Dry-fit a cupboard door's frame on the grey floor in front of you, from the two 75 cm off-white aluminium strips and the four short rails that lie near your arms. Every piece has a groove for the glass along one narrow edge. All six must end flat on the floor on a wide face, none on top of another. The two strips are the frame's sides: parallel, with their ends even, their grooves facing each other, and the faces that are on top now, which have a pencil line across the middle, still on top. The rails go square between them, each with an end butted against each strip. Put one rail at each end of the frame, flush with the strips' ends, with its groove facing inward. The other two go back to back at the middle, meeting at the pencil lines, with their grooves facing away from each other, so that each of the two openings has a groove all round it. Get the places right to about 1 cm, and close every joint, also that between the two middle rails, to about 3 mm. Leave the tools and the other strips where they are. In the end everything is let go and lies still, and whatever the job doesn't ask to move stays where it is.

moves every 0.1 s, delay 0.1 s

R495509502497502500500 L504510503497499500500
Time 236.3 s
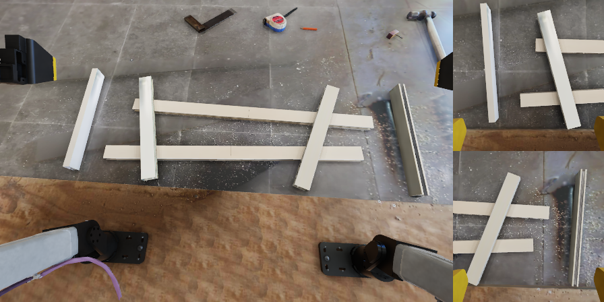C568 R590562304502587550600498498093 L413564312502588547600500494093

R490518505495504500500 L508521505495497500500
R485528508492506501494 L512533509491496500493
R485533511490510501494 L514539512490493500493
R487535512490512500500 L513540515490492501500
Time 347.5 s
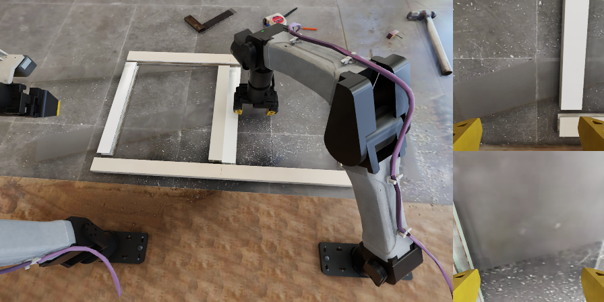C568 R517638337499600499600500494074 L385602317501596530600500495069

hold
hold
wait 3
R500496500500500500460
R500491500500500500460
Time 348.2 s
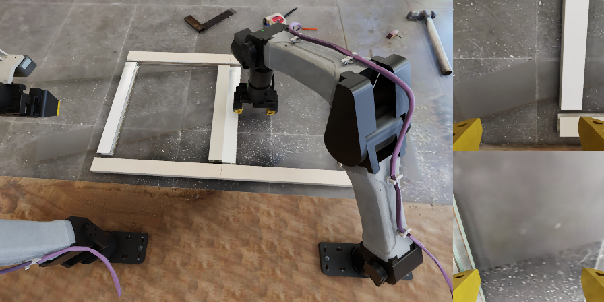C568 R517637337499600500600501494064 L385602317501596530600500495069

R500479500500500500473
R501468499500500499493
R501459497
R501455493
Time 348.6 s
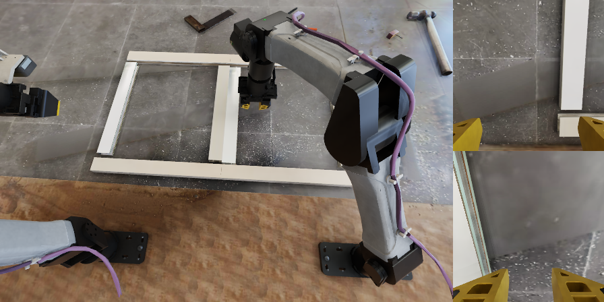C568 R516630338498600501600502494028 L385602317501596530600500495069

R496468477499500498495
R491484462499500497495
R490498458498501496500
R480503461502501498494
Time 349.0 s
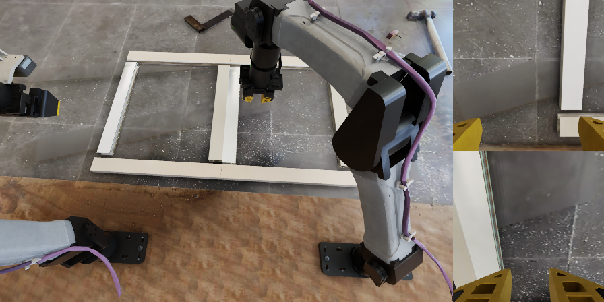C568 R516619330499600499600500495024 L385602317501596530600500495069

R475506467507502500494
R477508467508503500500
R482505482509503500500
R481505484510503501495
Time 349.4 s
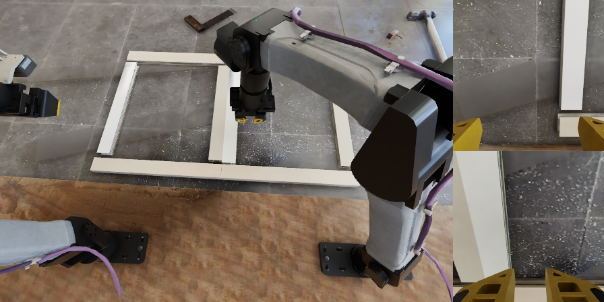C568 R510619317500600500600500497019 L385602317501596530600500495069

R481507481510504500495
R480509471509504499500
R481506479508503500500
R481505479509503500495
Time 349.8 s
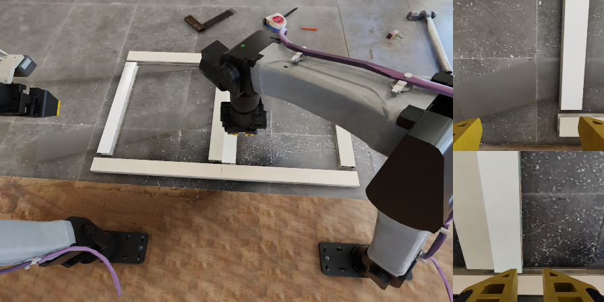C568 R505620309500600504600500497015 L385602317501596530600500495069

R483506478510504500495
R482508471510504499500
R484506478508503500500
R483506479509504500500
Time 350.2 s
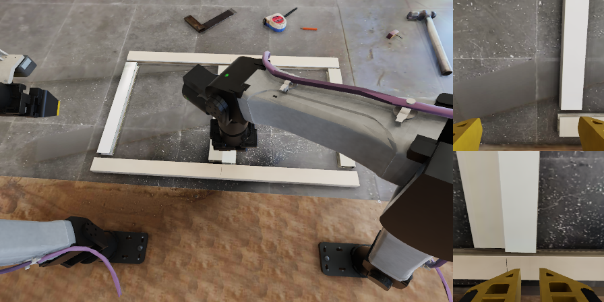C568 R498621297500600508600500499010 L385602317501596530600500495069

R484507477509505500500
R483508470510505499500
R486506477508503500500
R485508478508504501491
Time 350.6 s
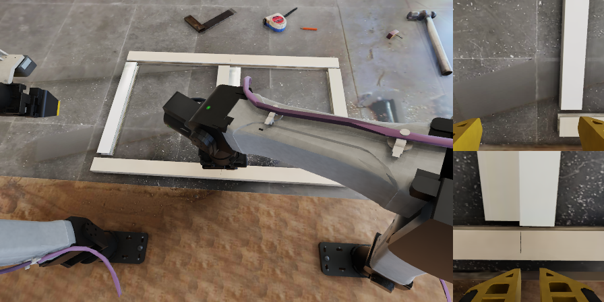C568 R494622289501599512600499498010 L385602317501596530600500495069

R486511479509505501491
R490511483508505500500
R491519486507503500500
R495524495507503500500
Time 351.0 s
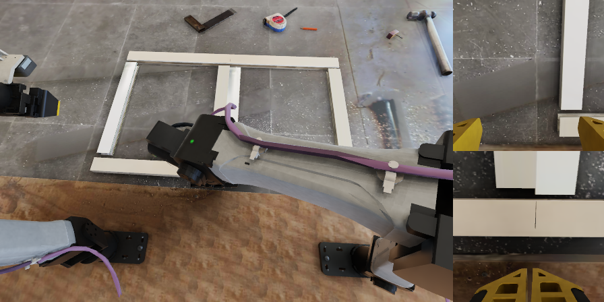C568 R490624281501599515600500498000 L385602317501596530600500495069

R499524501506504500500
R498525503506503500500
R497526503505502500500
R499528502505502499500
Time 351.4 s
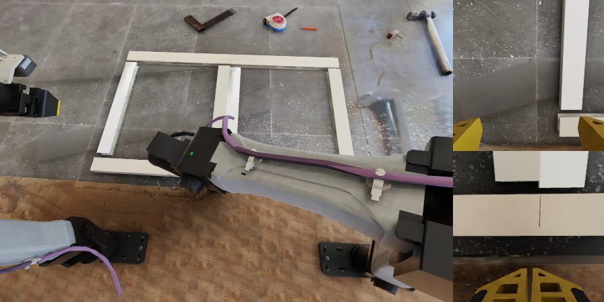C568 R489628280499599517600501496000 L385602317501596530600500495069

R500528501504501498500
R500526501504501498500
R500526501504501497500
R501528501503501497500
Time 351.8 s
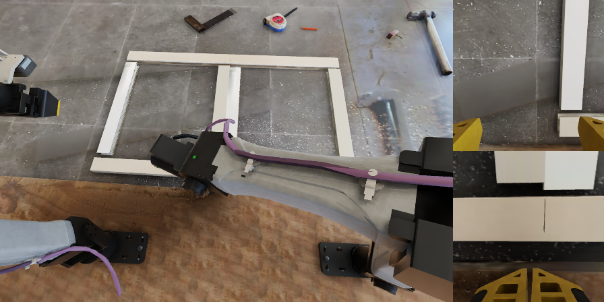C568 R489629280497598518600504495000 L385602317501596530600500495069

R503530500503501496500
R504532499503501496500
R504530499503501495500
R503527500503501496500
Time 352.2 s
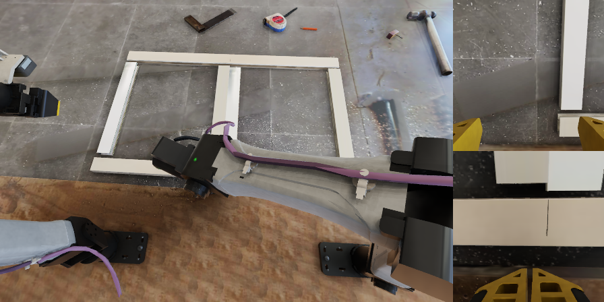C568 R488632280497598518600504495000 L385602317501596530600500495069

R503524500503501496500
R503522500503501496500
R504522499503501495500
R505522499503501495500
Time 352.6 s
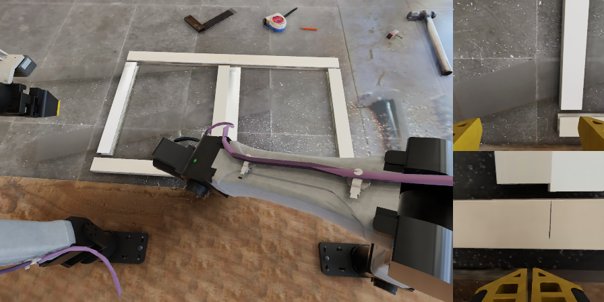C568 R488632281497598518600504495000 L385602317501596530600500495069

R505522499503501495500
R505522499502501495500
R505522499502501495500
R505522499502501495500
R505522499502501496500
R505522499502501496500
R505519499502501496500
R502514500503501497500
R502513500503501497500
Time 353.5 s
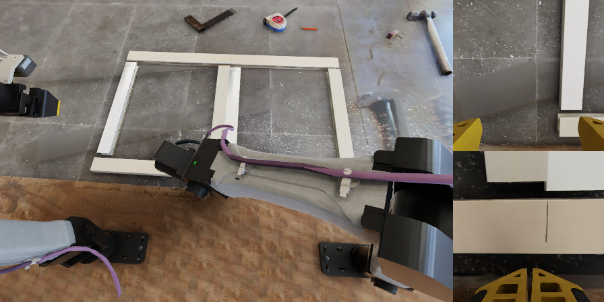C568 R489635280498598518600502495000 L385602317501596530600500495069

R502513500502501497500
R502513500502501497500
R502512500502501498500
R502512500502501498500
